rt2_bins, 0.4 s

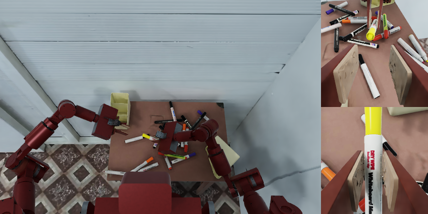R 407 -15 97, 18 66 -73, 96 -27 0, 16. L 429 123 162, -15 -82 -55, -98 18 1, 28. Camera -1 -21 1282, 44 -1 -90, 0 -100 1

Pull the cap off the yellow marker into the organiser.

0 130 139 130 143 124 137 255 128 128 128 128 128 128 156
